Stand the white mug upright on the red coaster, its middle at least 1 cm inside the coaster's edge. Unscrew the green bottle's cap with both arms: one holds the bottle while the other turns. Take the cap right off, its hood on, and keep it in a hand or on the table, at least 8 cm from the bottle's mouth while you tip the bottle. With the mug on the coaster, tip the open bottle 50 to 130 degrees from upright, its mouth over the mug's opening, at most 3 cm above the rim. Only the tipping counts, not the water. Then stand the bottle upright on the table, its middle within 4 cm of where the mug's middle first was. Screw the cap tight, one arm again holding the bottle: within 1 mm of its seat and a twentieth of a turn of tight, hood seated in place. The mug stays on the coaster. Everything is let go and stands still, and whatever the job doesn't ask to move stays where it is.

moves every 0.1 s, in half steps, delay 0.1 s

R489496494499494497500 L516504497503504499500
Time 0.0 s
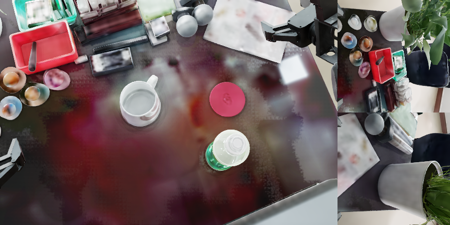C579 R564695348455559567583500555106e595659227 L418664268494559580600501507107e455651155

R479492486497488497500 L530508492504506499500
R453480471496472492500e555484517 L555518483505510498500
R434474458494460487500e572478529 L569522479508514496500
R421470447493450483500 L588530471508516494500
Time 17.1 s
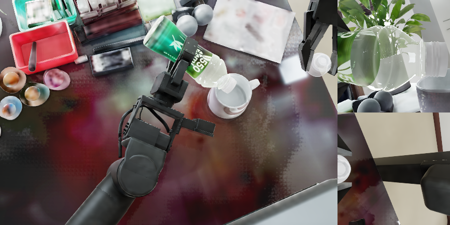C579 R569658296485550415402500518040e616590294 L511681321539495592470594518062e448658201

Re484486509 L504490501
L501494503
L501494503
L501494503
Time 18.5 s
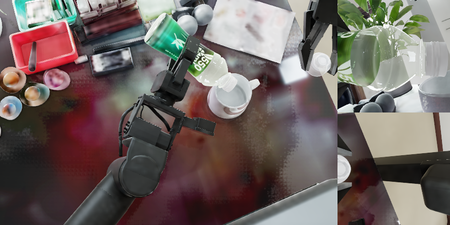C579 R569658296484550415402500518040e613588295 L512680321539494592472594518062e448657201

L485542507466500446490
R485500499e479486512 L487534506464498445490
R471498498500502500490e471482515 L493522502465500443490
R448498497501504498490 L498510499465500443490
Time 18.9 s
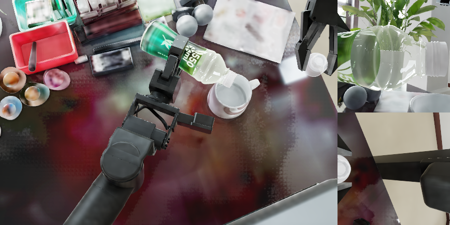C579 R567658296483550415402499519040e611587296 L509687323538502592509599494062e449658200

R426498493500506500490 L496502499465498443490
R408498491500506500490 L498488495465500443490
R395496491500506500490 L494486492463502443490
R391496490498506499490 L475490474464506445490
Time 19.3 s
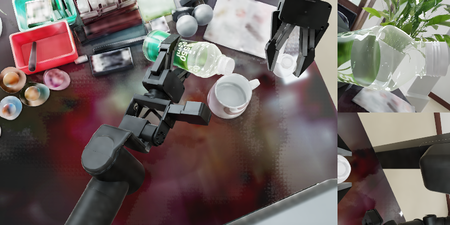C579 R550658296478551416403500525040e604584299 L509687322541511591549581468062e450659197

R391496492498508499490 L461498459463510447490
R391498490500508500490e458508511 L441510444460514450490
R392498488500508500490e461512510 L436512433460516452490
R390496487499508502490 L431518431461516455490
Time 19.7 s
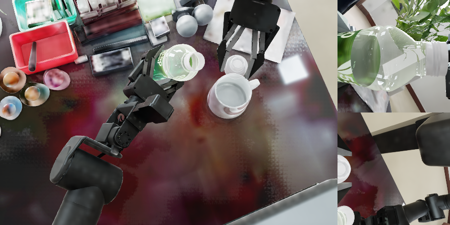C579 R528657295473551418405501532040e593584302 L501687313555518582570544443062e446657190

R390496487497508501490 L433518430461516453490
R391500490497508501490 L443532444469512462490
R395502491500506500490 L454546456476510472490
R406506491e447528501 L476550477486506485490
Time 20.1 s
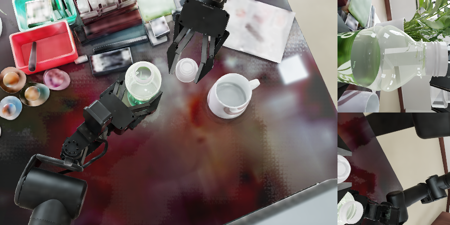C579 R505657294467550420408500538040e582585304 L490692301570518570570505429062e439654184

R414508491e448538499 L487546494
R427514491 L500528500
R435518492497494501490 L500518500
R455520495498492499490 L500508500
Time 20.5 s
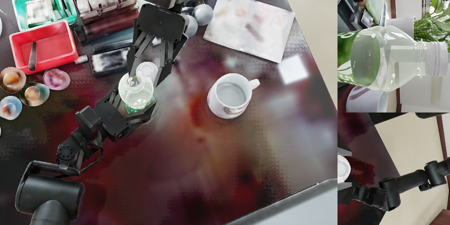C579 R488658293467551420407500538040e570591303 L488700299571517568569500428062e441655185

R466518494
R484510497
R497504497
Re504512499
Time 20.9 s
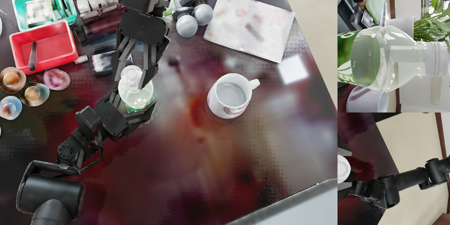C579 R482661292469550419406500535040e563596302 L488700299571517568569500428062e441656186

Re504512499
hold
hold
hold
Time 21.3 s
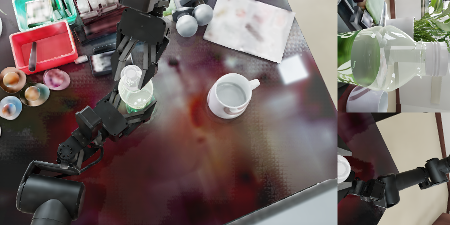C579 R482661292469550419407500536040e564597302 L488700299571517568569500428062e441656186

hold
hold
hold
hold
R498506499
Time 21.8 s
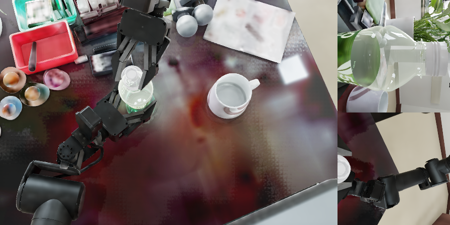C579 R482661292470550419406500535040e564597302 L488700299571517568569500428062e441656186

R497510501
R497516501
R497516501
R498516499
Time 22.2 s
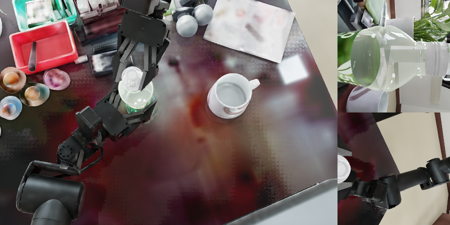C579 R482663292469550419407500535040e563599301 L488700299571517568569500428062e441656186

R498514499
R498510499e503520497
R498508499500502500490e509516499
R495504502499520502490
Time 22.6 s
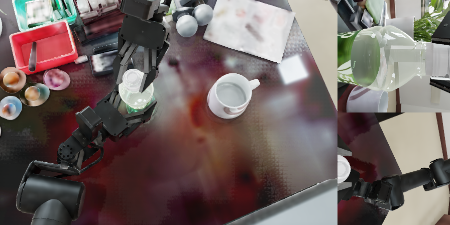C579 R482666292470551419406501535040e564601301 L488700299571517568569500428062e441656186

R493506502500534500490
R496506505500554500490
R496508505500572500490
R500506506501578498490e619472499
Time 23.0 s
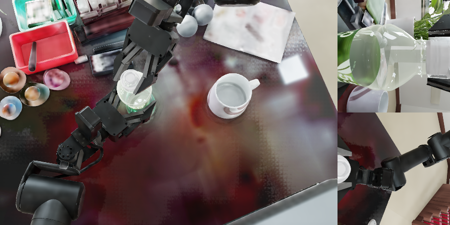C579 R480667293445549433422500563040e577597303 L487700299571517568569499428062e441656186

R502502507501578498490e608488489
R502500507501578498490
R502502507499578497490
R504502508500576500490
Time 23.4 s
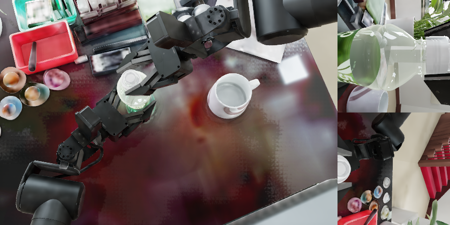C579 R479667295417550475471500596040e596594301 L487700299571517568569500428062e441656186

R504502508500576500490e535540485
R506502506498578499490e515556486
R506502506498578499490
R504504506498578499490
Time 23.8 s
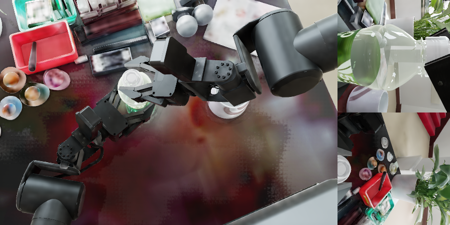C579 R480667297417550525529499596040e601601298 L488700299571517568569500428062e441656186

R503504503498578499490
R502504501497558501490e450576485
R500504500499538502490e466560482
R499504502500518500490
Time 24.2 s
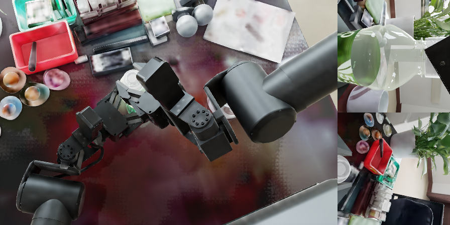C579 R481667298438550561570500572039e591614297 L488700299571517568569500428062e441656186

hold
hold
hold
R500502500498502499528 L500500500500498500526
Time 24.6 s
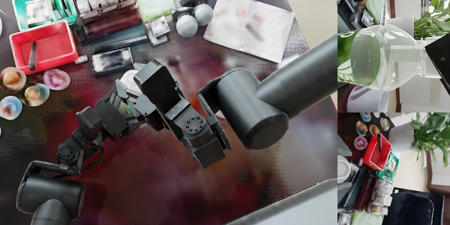C579 R481667298441550564573500568039e590617296 L488700299571517568569500428062e441656186

R500502500498502499528 L500500500500500500526
R500500500500500500521 L500498500502500501522
R499500502500500500506 L497488508504500501506
L498490506
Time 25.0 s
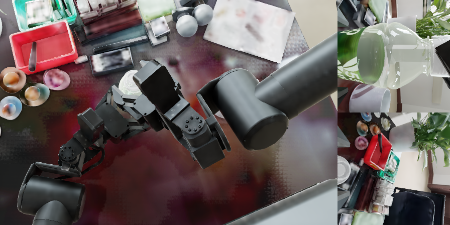C579 R481668298441550563573500568065e589617296 L488701298571518568569499428087e442656185

L498492506
L499496504
R506492494 L491496495500500500507
R510484489 L486496487500500500507
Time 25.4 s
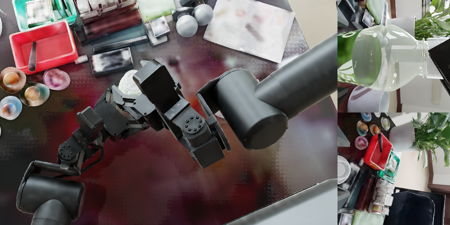C579 R481668298441550563573500568065e590617296 L488700299571518568569500428088e441655185

R524466474500500500510 L469488468500500500517
R537452462500500500510 L457480453500500500514
R541446455500498500514 L449472451500500500510
R541448455500498500509e534498493 L453466452
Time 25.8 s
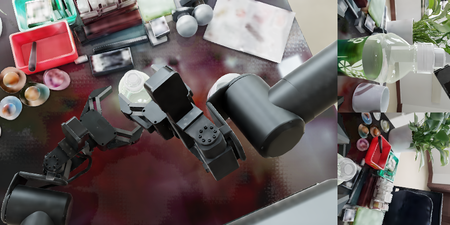C579 R487660292442550564574500568075e593615296 L481697292571517568569501428105e436652179

R528462467500500500508e527506490 L468472465
R516476478499500502505 L483484477
R508488488 L495494490
R506496496 L498498495
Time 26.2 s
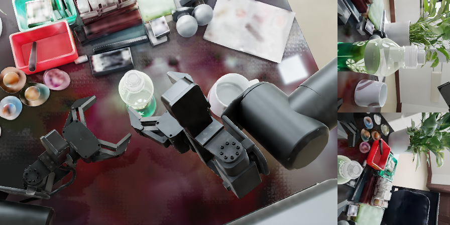C579 R492654287441550563573500568084e597615295 L475692287571517568569501428107e431648173

hold
hold
hold
hold
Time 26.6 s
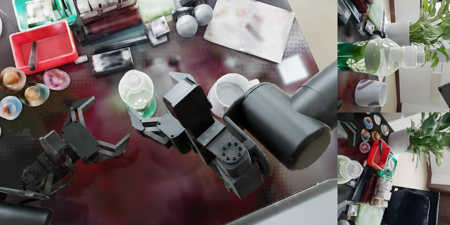C579 R492653286441550563573500568085e598615295 L474692286571517568569501428107e431647173

hold
hold
hold
hold
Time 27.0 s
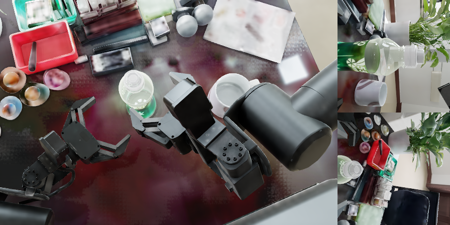C579 R492653286441550563573500568085e598615295 L474692286571517568569500428107e431647173

hold
hold
hold
hold
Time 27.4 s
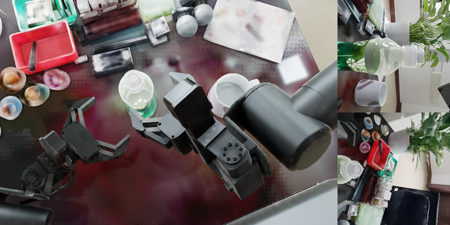C579 R492653286441550563573500568085e598615295 L474692286571517568569500428107e431647173

hold
hold
hold
hold
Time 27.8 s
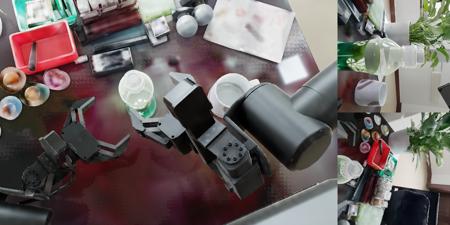C579 R492653286441550563573500568085e598615295 L474692286571517568569500428107e431647173

done
